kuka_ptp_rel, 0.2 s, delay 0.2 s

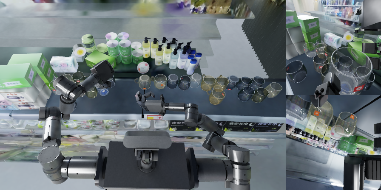R joints -58 89 -151 119 31 -59 88, 475 -37 103, 98 -8 -18, -11 -97 -19, 111, tips -60 -35 151, -97 -161 147, -72 -181 144, -6 -90 64. L joints -161 -68 -73 115 -41 -97 -143, 515 295 242, 16 67 -72, 99 -15 8, 63, tips -57 76 133, -74 155 130, -44 164 129, -11 105 33. Camera -160 7 1013, 57 2 -82, 2 -100 -1

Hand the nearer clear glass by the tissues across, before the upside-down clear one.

R: PTP_REL {A1 -3.69, A2 14.18, A3 -0.87, A4 -12.65, A5 -11.07, A6 -0.10, A7 1.29}
R: GRIP(113.4)
L: PTP_REL {A1 0.96, A2 -13.25, A3 1.72, A4 -9.85, A5 15.58, A6 3.61, A7 1.10}
L: GRIP(34.6)
